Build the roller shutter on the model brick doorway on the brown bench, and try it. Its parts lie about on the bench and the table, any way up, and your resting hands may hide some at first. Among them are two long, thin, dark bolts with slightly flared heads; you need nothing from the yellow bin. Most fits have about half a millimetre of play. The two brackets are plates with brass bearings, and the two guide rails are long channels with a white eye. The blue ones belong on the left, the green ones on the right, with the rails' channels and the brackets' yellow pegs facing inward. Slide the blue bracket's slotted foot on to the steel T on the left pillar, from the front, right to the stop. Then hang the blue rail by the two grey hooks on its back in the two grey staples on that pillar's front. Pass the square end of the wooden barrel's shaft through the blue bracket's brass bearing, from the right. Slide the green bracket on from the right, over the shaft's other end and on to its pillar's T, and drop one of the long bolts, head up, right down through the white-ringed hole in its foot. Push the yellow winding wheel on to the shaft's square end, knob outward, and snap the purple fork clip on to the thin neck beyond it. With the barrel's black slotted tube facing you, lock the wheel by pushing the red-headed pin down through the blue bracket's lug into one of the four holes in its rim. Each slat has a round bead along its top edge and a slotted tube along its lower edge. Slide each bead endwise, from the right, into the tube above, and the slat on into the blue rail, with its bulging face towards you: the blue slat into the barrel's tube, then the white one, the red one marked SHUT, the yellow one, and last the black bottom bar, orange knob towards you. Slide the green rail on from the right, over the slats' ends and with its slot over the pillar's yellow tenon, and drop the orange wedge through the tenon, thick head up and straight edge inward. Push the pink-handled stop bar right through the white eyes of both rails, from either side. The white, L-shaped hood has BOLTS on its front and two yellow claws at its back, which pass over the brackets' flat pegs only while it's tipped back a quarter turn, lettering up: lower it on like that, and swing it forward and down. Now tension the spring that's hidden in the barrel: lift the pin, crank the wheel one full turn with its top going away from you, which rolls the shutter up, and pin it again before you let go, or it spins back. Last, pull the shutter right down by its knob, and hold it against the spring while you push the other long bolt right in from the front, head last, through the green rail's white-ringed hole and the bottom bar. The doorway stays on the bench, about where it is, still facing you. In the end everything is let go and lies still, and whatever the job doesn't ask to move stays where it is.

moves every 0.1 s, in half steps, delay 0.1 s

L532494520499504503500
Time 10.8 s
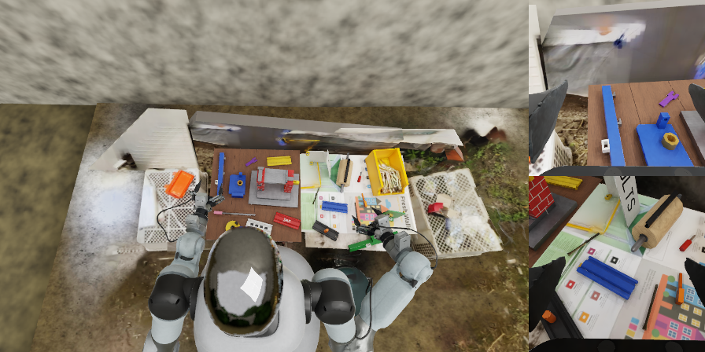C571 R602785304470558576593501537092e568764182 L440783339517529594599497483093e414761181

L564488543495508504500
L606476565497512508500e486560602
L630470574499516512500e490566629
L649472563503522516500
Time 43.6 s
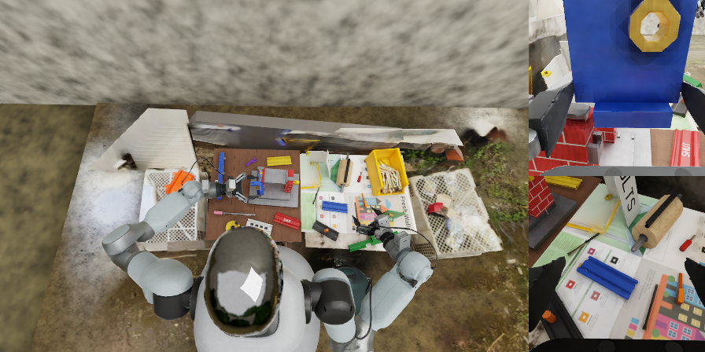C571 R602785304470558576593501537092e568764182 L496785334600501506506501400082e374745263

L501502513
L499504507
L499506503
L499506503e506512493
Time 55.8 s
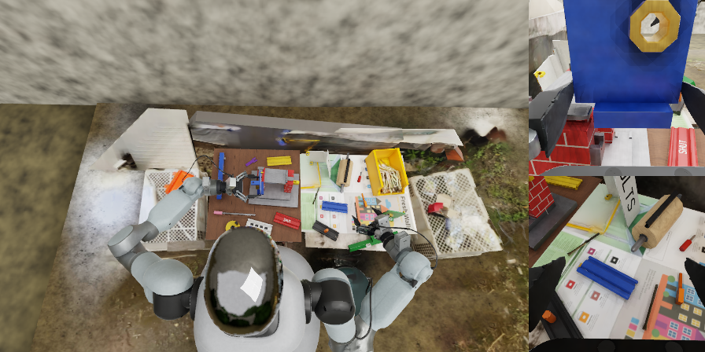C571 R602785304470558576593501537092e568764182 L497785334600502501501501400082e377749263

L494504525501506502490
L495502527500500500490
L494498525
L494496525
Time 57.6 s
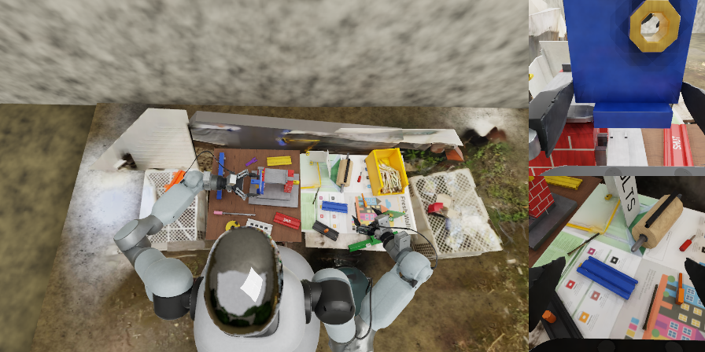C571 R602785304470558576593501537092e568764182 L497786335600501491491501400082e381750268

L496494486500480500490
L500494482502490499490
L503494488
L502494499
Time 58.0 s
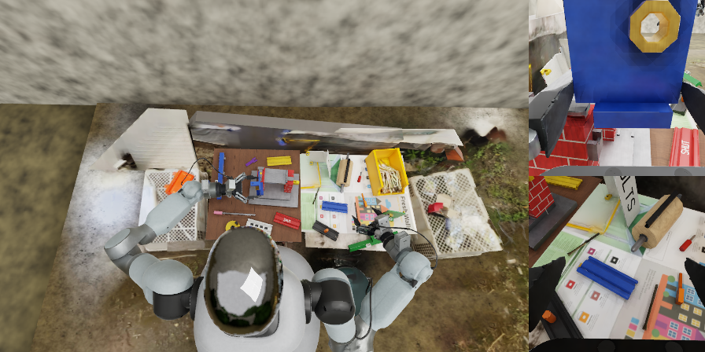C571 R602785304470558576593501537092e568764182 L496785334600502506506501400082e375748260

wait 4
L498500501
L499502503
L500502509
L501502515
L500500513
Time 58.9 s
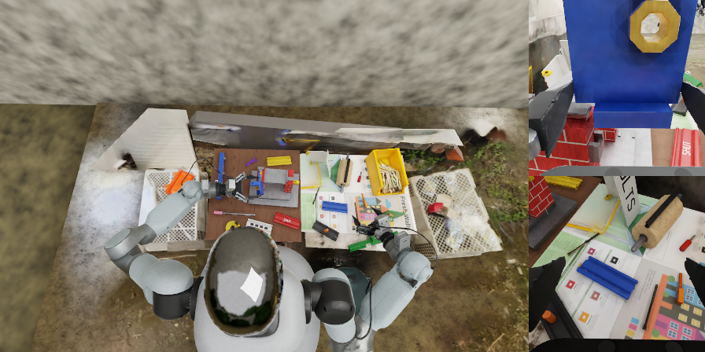C571 R602785304470558576593501537092e568764182 L496785334600502506506501400082e375748260

L500504509
L500506504
L500504504
L497502504498514501490
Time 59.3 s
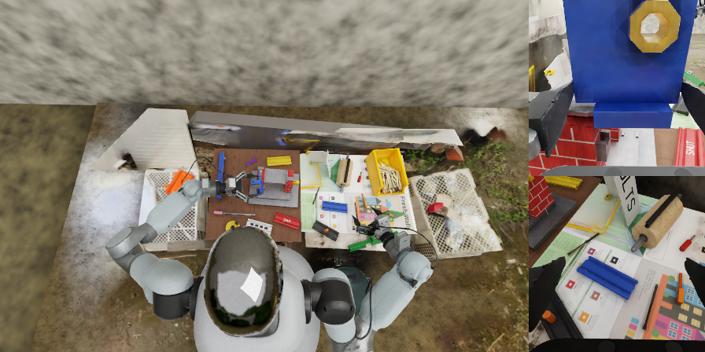C571 R602785304470558576593501537092e568764182 L496786336600502506506501400082e376749261

L495500504498526501490
L494500520500518500490
L496502524501508502490
L498502525
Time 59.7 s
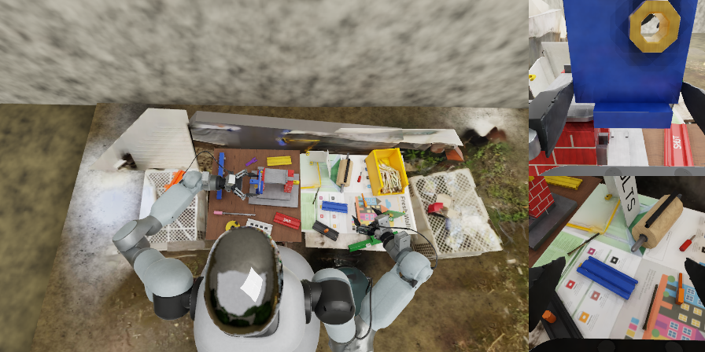C571 R602785304470558576593501537092e568764182 L496785335600502491491501400082e381750268

L499498521
L499498521
L499498521
L499498521
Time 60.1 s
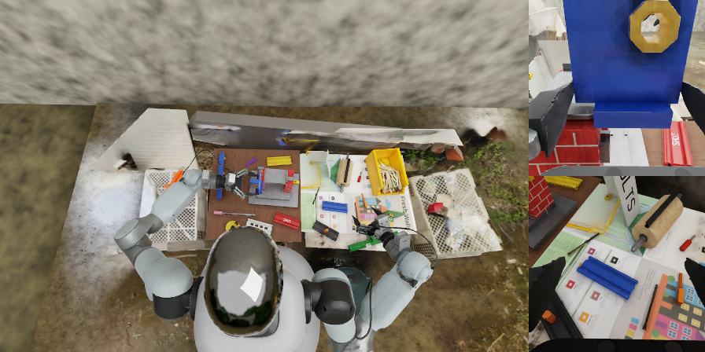C571 R602785304470558576593501537092e568764182 L496786336599502489489501401082e381750269

L499498521
L499498521
L499498521
L499498521
L499498521
L499498521
L499498521
L499498521
L499498521
L501496511500488500490
L501496502500480500490
L501494493499476498490
L501492484499480498490
L504494480500492500490
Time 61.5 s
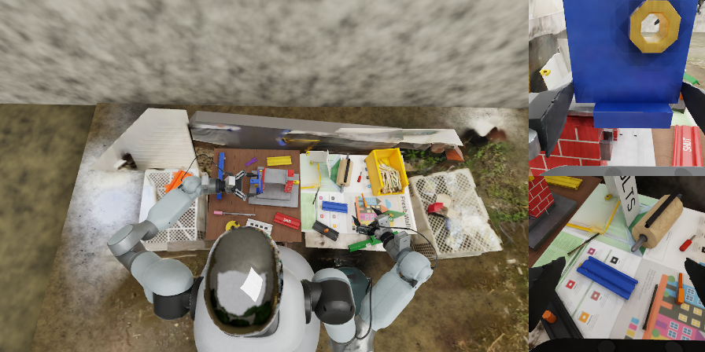C571 R602785304470558576593501537092e568764182 L496786336600502502502501400082e377749264

L504494489
L502496499
hold
hold
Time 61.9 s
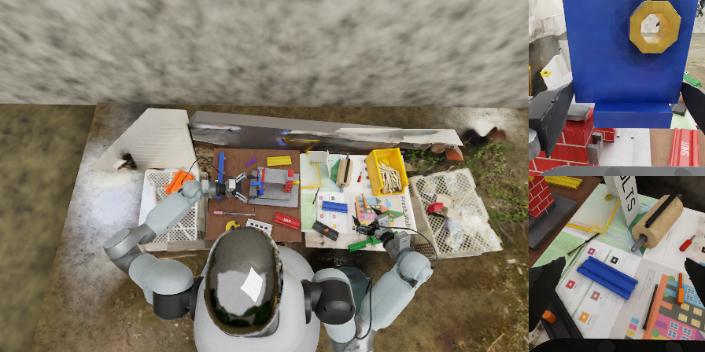C571 R602785304470558576593501537092e568764182 L496785334600502505505501400082e375748261

L501502502
L502502504
L502502510
L503502516
L501502513
L499504507
L500504504
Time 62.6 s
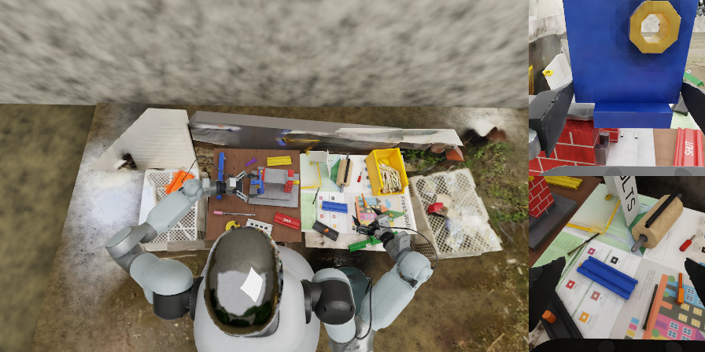C571 R602785304470558576593501537092e568764182 L497785335600502505505501400082e376748262

L502504504
L499502503500512500490
L495500504500526500490
L495500518501518502490
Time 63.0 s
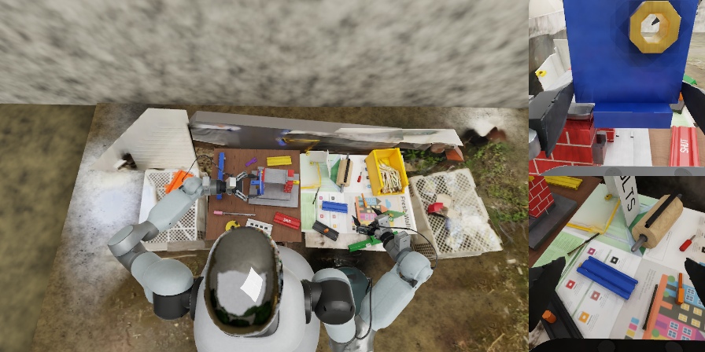C571 R602785304470558576593501537092e568764182 L497785335600502498498501400082e378749264

L495502527499506503490
L497502526
L497498526
L496498524
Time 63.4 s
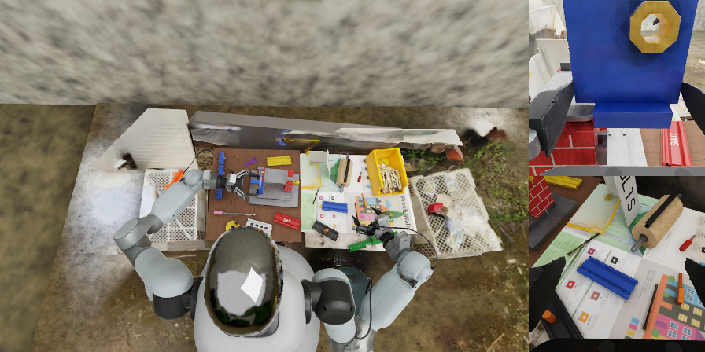C571 R602785304470558576593501537092e568764182 L497786335599503489489501401082e381749269

L496498524
L496496524
L496496524
L496498524
L496498524
L496496524
L496496524
L496498524
L496498524
L496496524
L496496524
L496496515500486500490
L499494507500478500490
L496492497502476499490
L495492489502480499490
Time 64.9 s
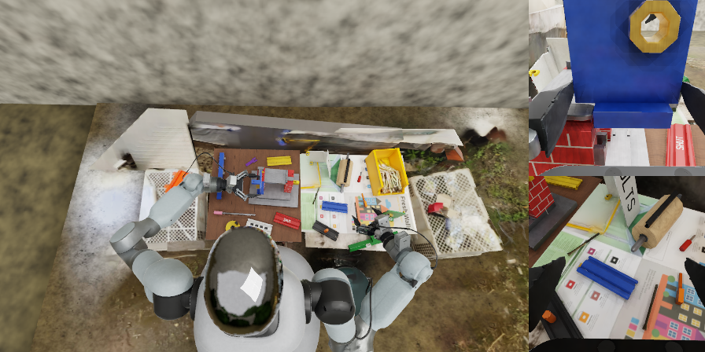C571 R602785304470558576593501537092e568764182 L497786335600503499498500400082e378749265

L498492490499490498490
L506494489
L504498498
hold
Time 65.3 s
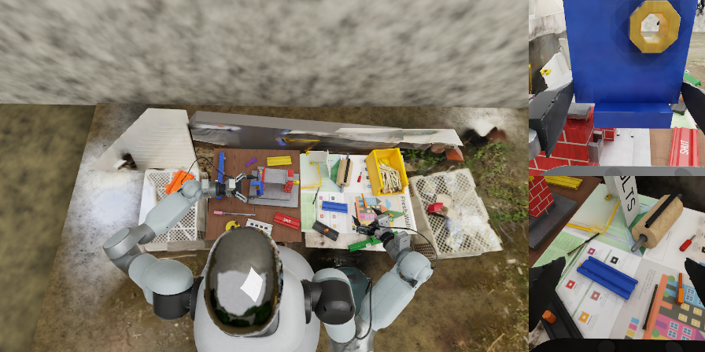C571 R602785304470558576593501537092e568764182 L496785334600503505505501400082e375747261

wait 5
L500498500
L498498501501500497490
L500498509
L501502515
L501502513
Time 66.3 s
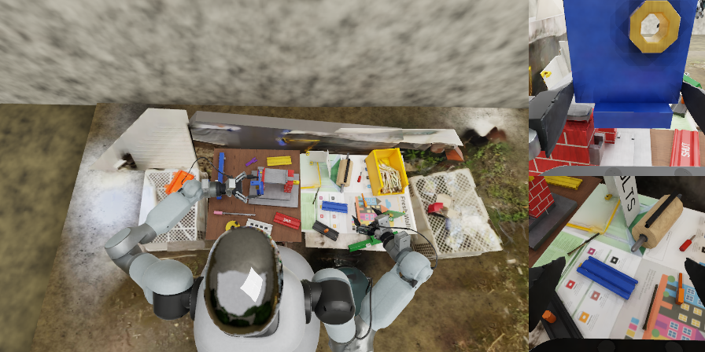C571 R602785304470558576593501537092e568764182 L496785335600501505505501400082e376748261

L499502507
L499504503
L499504503
L496502506501512502490
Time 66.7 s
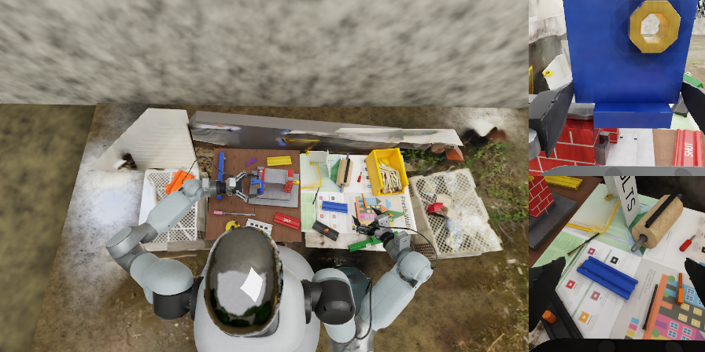C571 R602785304470558576593501537092e568764182 L496785336600501505505501400082e377749262

L494500505501526502490
L494496520500518500490
L496502524500506500490
L497502526
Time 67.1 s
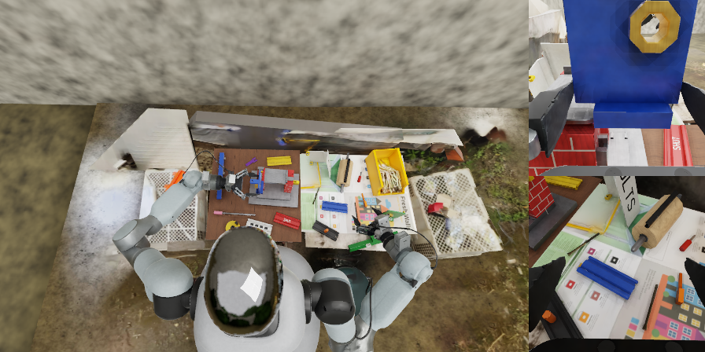C571 R602785304470558576593501537092e568764182 L496785335600501491491501400082e381750268

L496498524
L498496523
L498496523
L498496523
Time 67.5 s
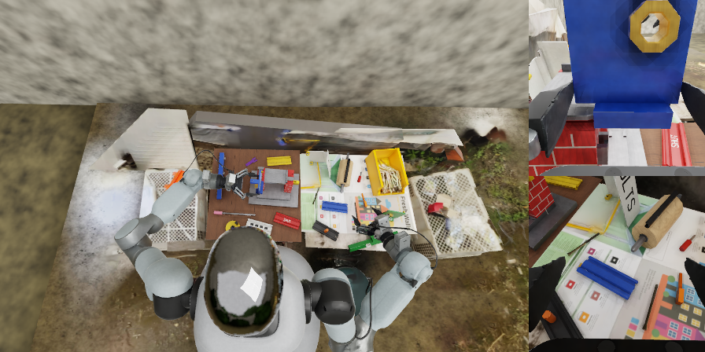C571 R602785304470558576593501537092e568764182 L496786335599501489489501401082e382750269

L498496523
L498496523
L498496523
L498496523
L498496523
L498496523
L498496523
L498496523
L498496523
L500494513501488502490
L500494504501480502490
L500494496500476500490
L501494484500480500490
L503494483500490500490
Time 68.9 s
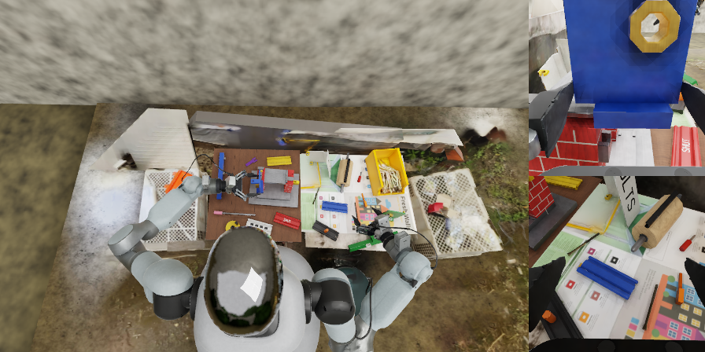C571 R602785304470558576593501537092e568764182 L496786336600502501501501400082e378749264

L505494487
L501496497
hold
hold
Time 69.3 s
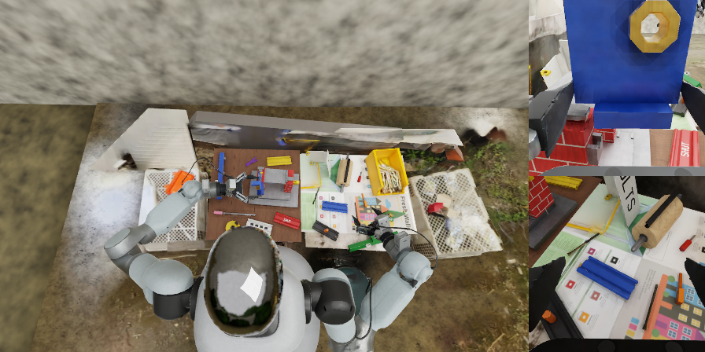C571 R602785304470558576593501537092e568764182 L496785334600502506506500400082e375748261

L500500500502500499490
L501500502501502497490
L502500508
L502500519
L501500515
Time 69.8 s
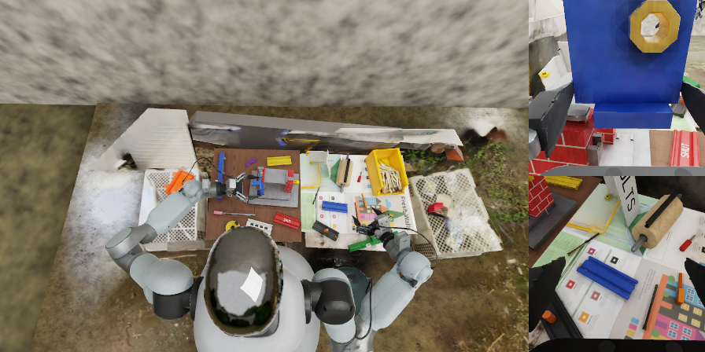C571 R602785304470558576593501537092e568764182 L497785334600501505505501400082e376749261

L501502506
L499504503
L502506504
L498504505500512500490
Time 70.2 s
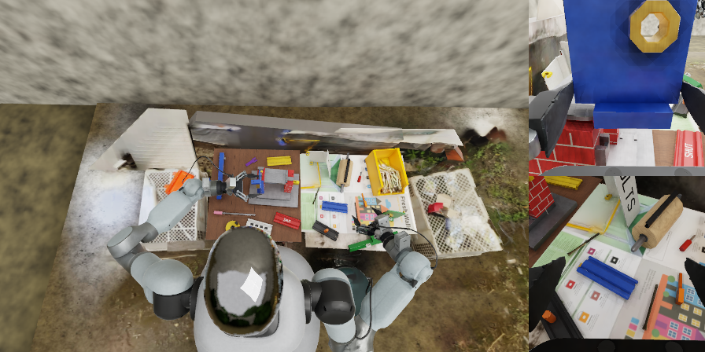C571 R602785304470558576593501537092e568764182 L497785336600501505505501400082e378749263

L495500504500526500490
L494498520501518502490
L494502525501506502490
L497500526
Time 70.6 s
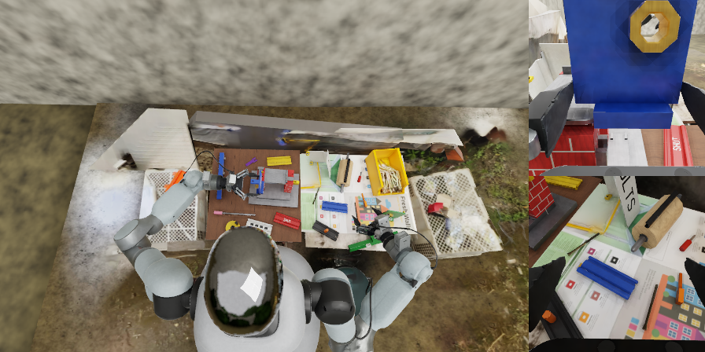C571 R602785304470558576593501537092e568764182 L497785335600501490490501400082e382750269

L497498526
L496496524
L496496524
L496496524
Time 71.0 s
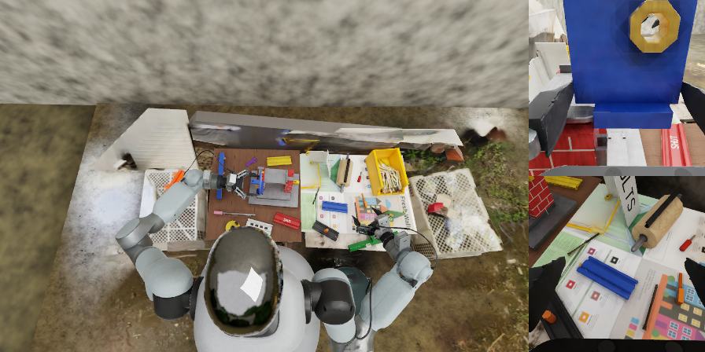C571 R602785304470558576593501537092e568764182 L497786335599501489489501401082e382750269

L497496526
L497496526
L496496524
L496496524
L496496524
L496496524
L497496526
L497496526
L496496524
L496496515500488500490
L496494506500480500490
L496494497500476500490
L494494487500478500490
L501494484500490500490
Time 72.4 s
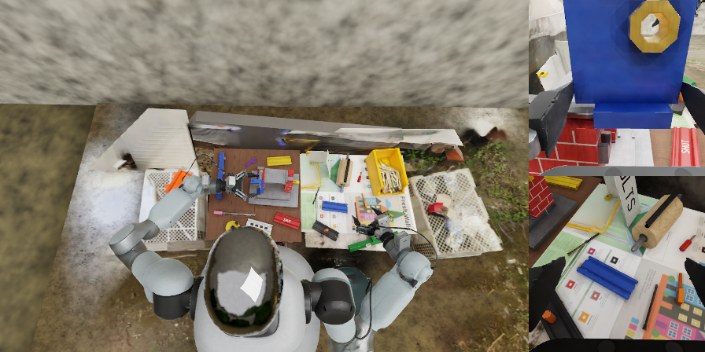C571 R602785304470558576593501537092e568764182 L496786336600501503503501400082e378749264

L505494487
L502494499
hold
hold
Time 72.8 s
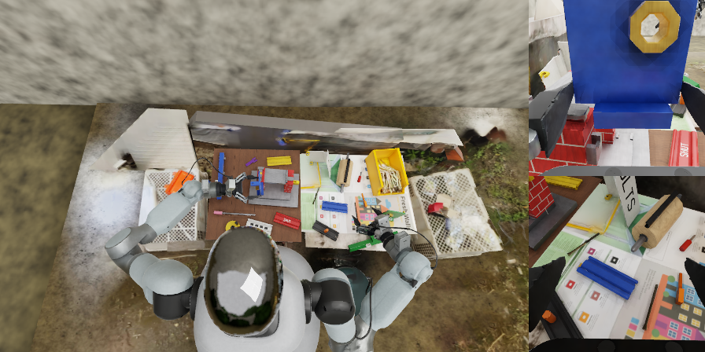C571 R602785304470558576593501537092e568764182 L496785334600501505505501400082e376748261

hold
L500500504
L500500509
L501500511
L501500511
L501502506
L500502504
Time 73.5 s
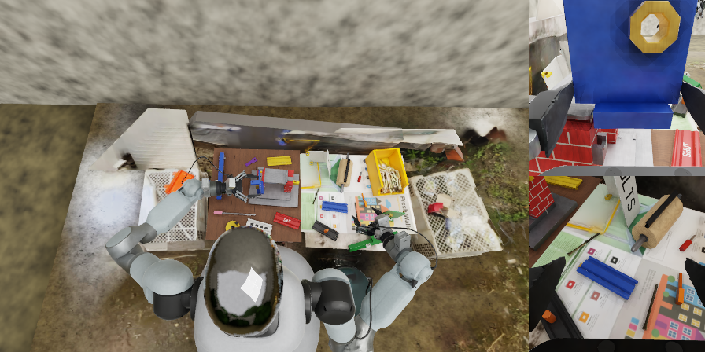C571 R602785304470558576593501537092e568764182 L496785335600501505505501400082e376748262

L501504502
L501504502
hold
hold
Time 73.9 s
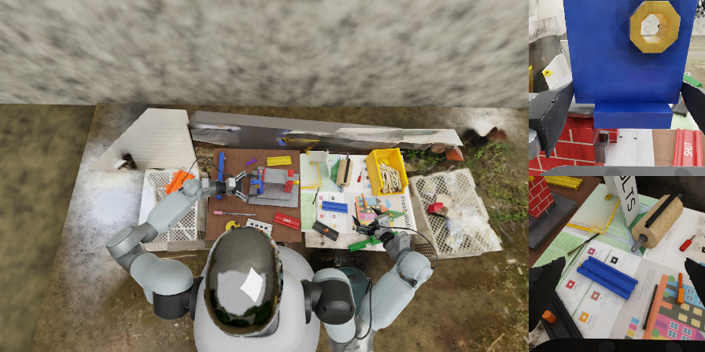C571 R602785304470558576593501537092e568764182 L496786335600501505505500400082e377749262

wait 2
L499500503
L499500503501504502490
L497500504501510502490
L495500504500514500490
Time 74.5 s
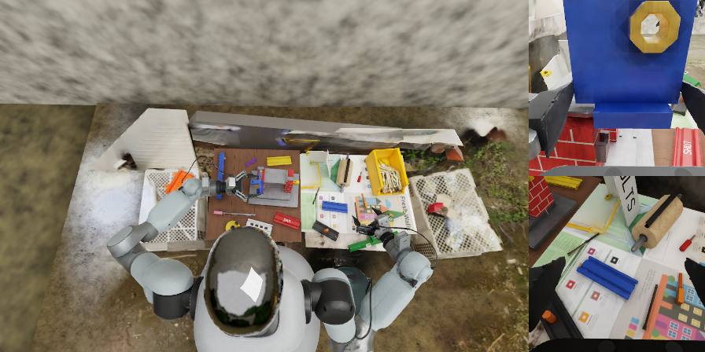C571 R602785304470558576593501537092e568764182 L496786335600501504504501400082e377749262

L493500508500514500490
L493502510500514500490
L495502513498508501490
L498502519
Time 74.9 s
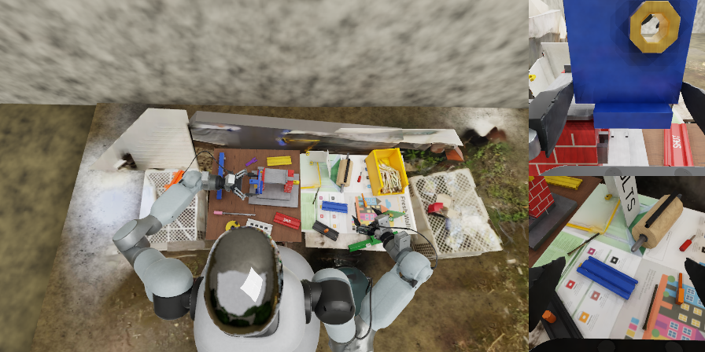C571 R602785304470558576593501537092e568764182 L496785335600501492492502400082e381749268

L498498519
L500498518
L499498512
L499498507
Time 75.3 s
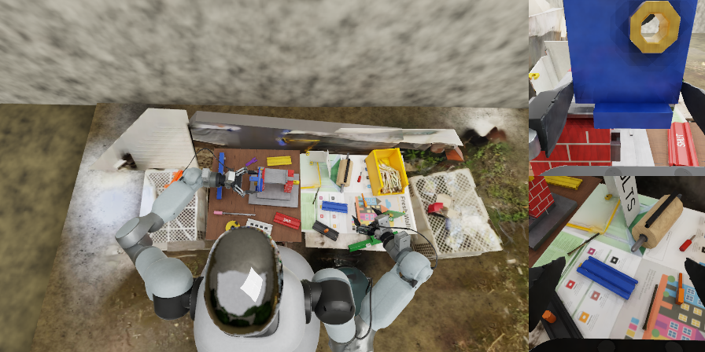C571 R602785304470558576593501537092e568764182 L496786338600502491491501400082e383750270

L497498504
L497498504
L500498504
L500498504
L497498504
L497498504
L499498503
L499498503
L499498503
L499498503
L497498504
L500498513
L501498522
L502498528
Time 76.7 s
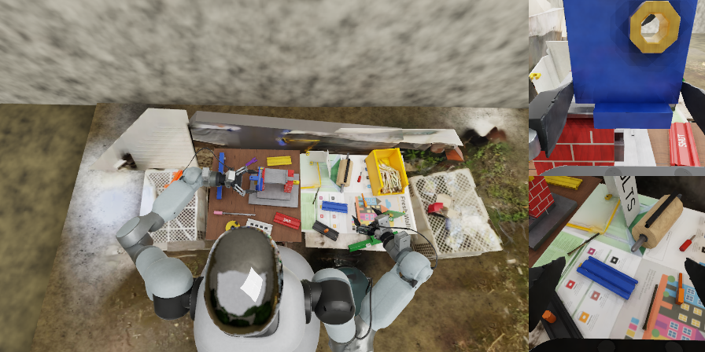C571 R602785304470558576593501537092e568764182 L496786340600502491491500400082e383750271

L501498526
L501498526
L503498525
L501498517
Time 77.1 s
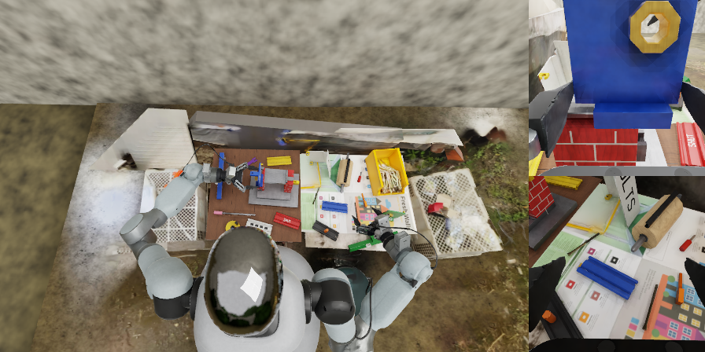C571 R602785304470558576593501537092e568764182 L496786344600502491491500400082e386750274

L501498515
L501498515
L501498517
L501498517
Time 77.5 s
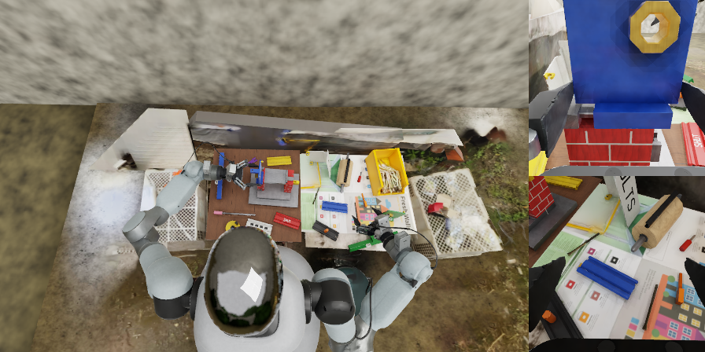C571 R602785304470558576593501537092e568764182 L496786347600502491491500400082e388750276

L501498517e507490519
L501498517e505490520
L501498513
L501498506
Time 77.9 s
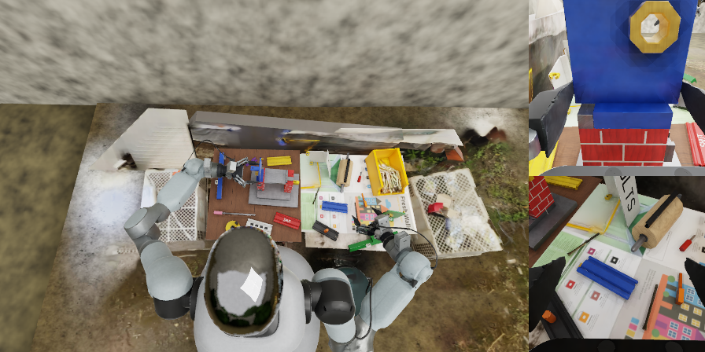C571 R602785304470558576593501537092e568764182 L497786350600502491491500400082e389749279

L501496506
L501496506
L500498504
L500498504
L501496506
L501496506
L500498504
L500498504
L501496506
L501496506
L500498504
L500498504
L501496506502498499514
L501496506502498499511
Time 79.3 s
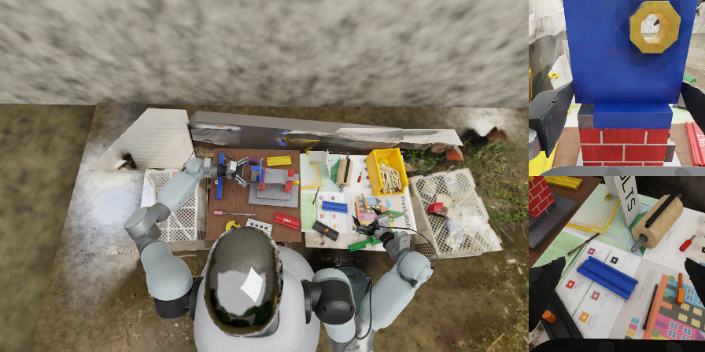C571 R602785304470558576593501537092e568764182 L497786350600502491491500400082e389749279

L500498504500500500509
hold
hold
L499504498
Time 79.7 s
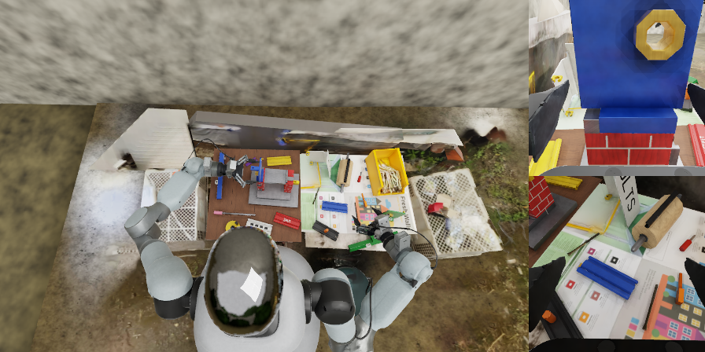C571 R602785304470558576593501537092e568764182 L497785351600501491491501400091e389749280

L499504498
L494504501
L489502501
L477500502
L467500505
L440502508
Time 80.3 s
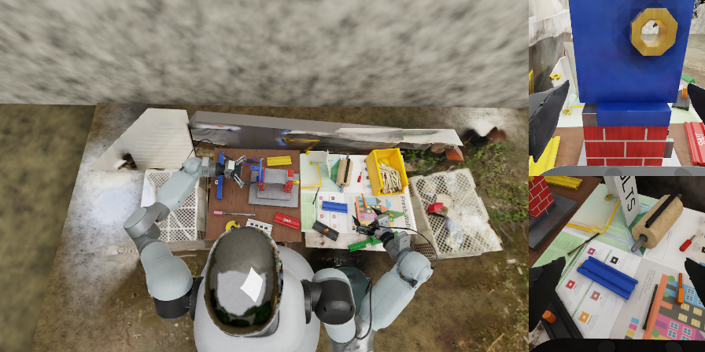C571 R602785304470558576593501537092e568764182 L494785350600501490490500400091e389749279

L422502508
L445502510
L481502507
hold
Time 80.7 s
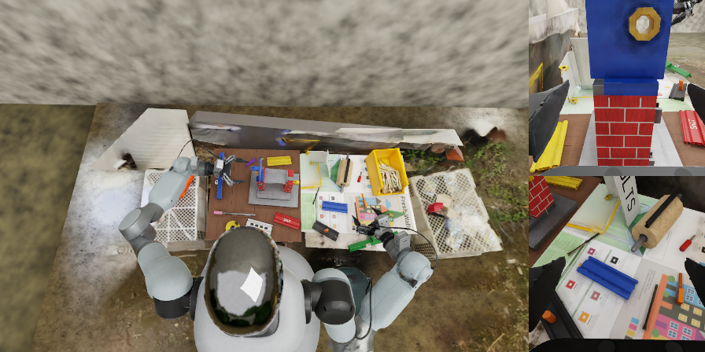C571 R602785304470558576593501537092e568764182 L483785352600502491491500400091e386747278

hold
hold
L493506503495490504460
L483514506490480511460
L470528501483472517460
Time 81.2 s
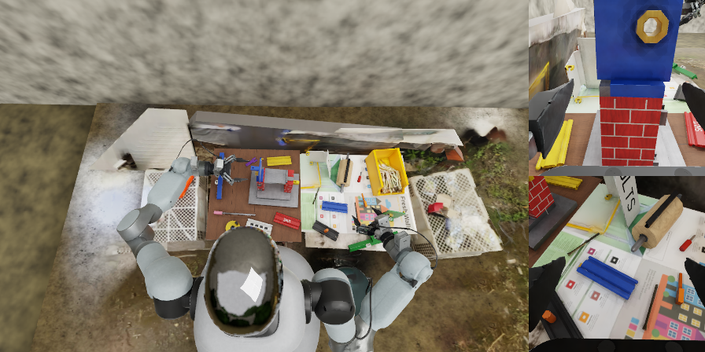C571 R602785304470558576593501537092e568764182 L483785353600502494494500400085e385747277

L470530501481468520478
L471530496479468521491
L471524496481468520500
L471526496481466520500
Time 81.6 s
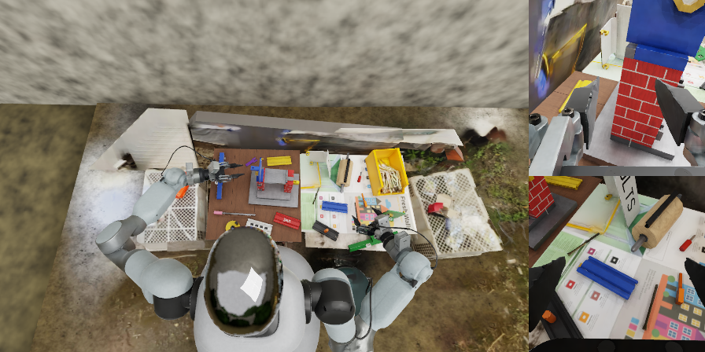C571 R602785304470558576593501537092e568764182 L473792356596520521523486404045e371739265

L472526498478466519500
L474526497478466519500
L474524501481466520500
L473524499481466520500
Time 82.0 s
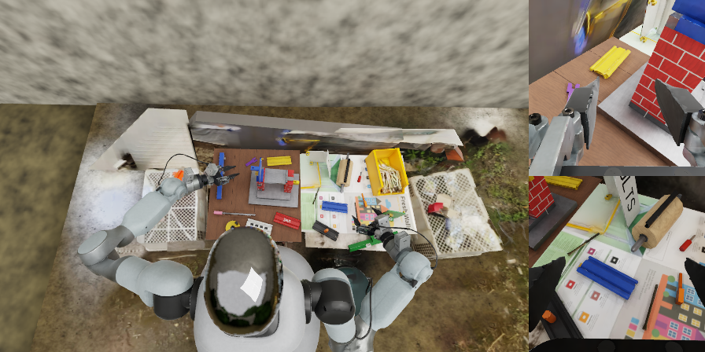C571 R602785304470558576593501537092e568764182 L466798358585536539548478415044e363732256

L471524500480466518500
L471524500478466519500
L470524501479466521500
L472522502481468520500
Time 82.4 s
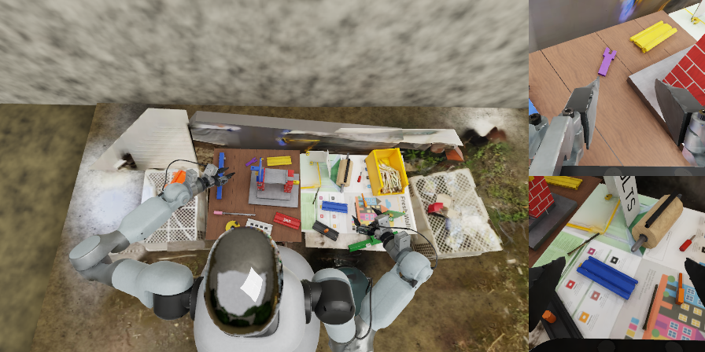C571 R602785304470558576593501537092e568764182 L458804359562557553575476438044e361728252

L470526503481466520500e511524499
L471524505481466520500e519534507
L475524503480466518500
L470524507481464520500
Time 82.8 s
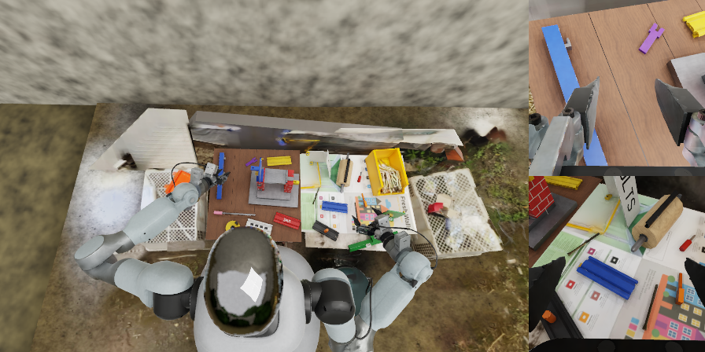C571 R602785304470558576593501537092e568764182 L450810360537574557591482464044e363733254

L471522509481466520500
L474518510483470517500e531524547
L470518512485472516500e528514551
L476516509489480514500
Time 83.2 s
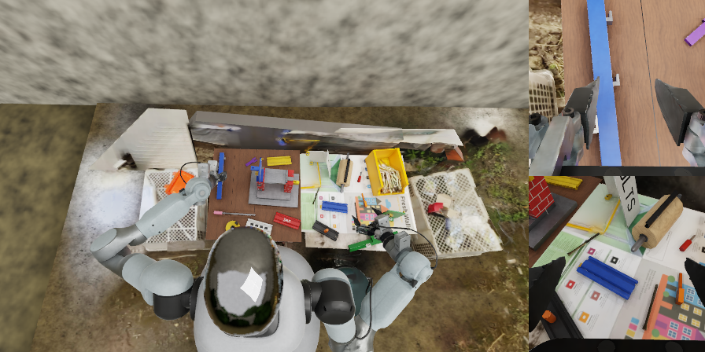C571 R602785304470558576593501537092e568764182 L444814361513585552599491490044e369740261

L487514506492486511500
L490508502495492504500
L496504500e498490510
L494502501e494486507
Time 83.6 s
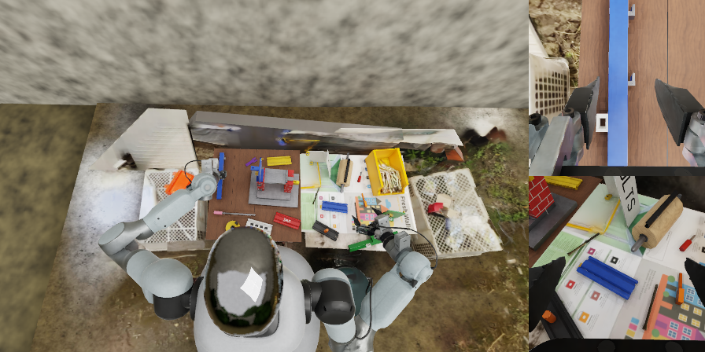C571 R602785304470558576593501537092e568764182 L442816362504587548600496499044e373742266

L494500501
hold
L496502500
L496502500
hold
L496502500
L496502500
hold
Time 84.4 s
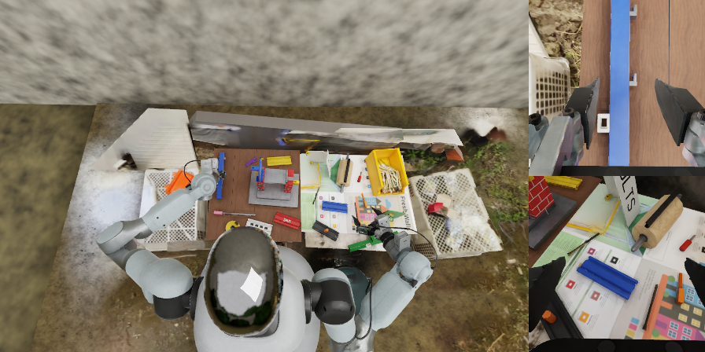C571 R602785304470558576593501537092e568764182 L441816362504587548600496499044e373741266

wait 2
L500520513
L498538523
L499542522
L498534519e510496522
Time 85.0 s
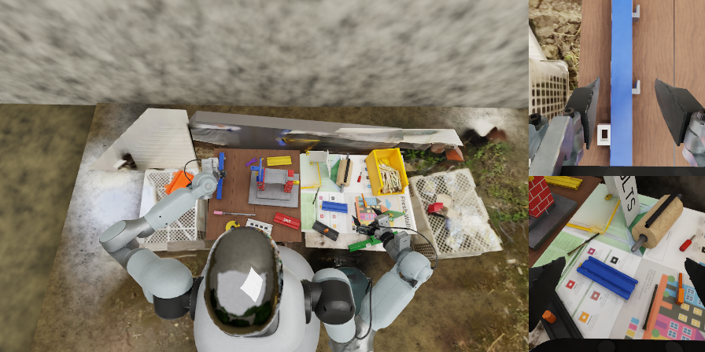C571 R602785304470558576593501537092e568764182 L441820365504587549600496498044e374742267

L499526516e507490523
L498514510
L501514506
L504512509
